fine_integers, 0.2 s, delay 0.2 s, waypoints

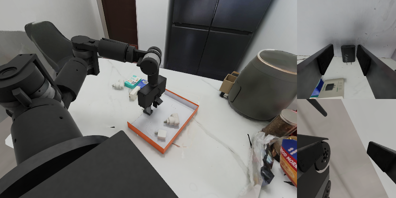R 259 -404 -429, 23 3 -97, 6 -100 -2, 86. L 448 416 46, -1 0 -100, -98 -18 1, 44. Base. Head 50 46. Camera 123 60 607, 45 53 -72, 76 -65 0
25897,-40429,-42934,-30948,-894,-3633,8600,44841,41559,4632,24118,-20018,-92,4410,0,0,0,8723,8017

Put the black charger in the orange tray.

25972,-40446,-42874,-30998,-894,-3651,8600,44512,42100,4832,24434,-19623,-106,5552,0,0,1,8691,8023
